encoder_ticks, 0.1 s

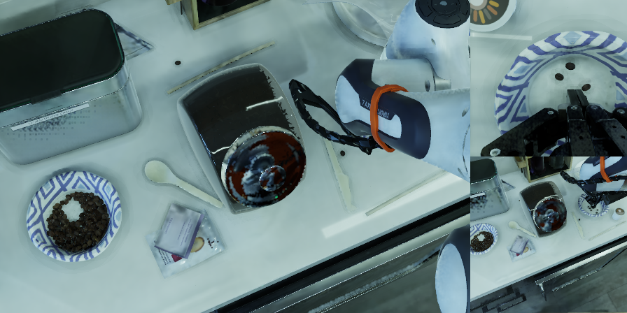R joints -3 20 3 -124 -2 145 -25, 567 5 26, 1 0 -100, -44 90 0, 4. Camera 105 267 1118, 33 0 -94, -1 -100 0
2014,2273,2085,633,2026,3703,1763,4

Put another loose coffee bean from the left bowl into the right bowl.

2011,2273,2088,633,2026,3703,1763,0
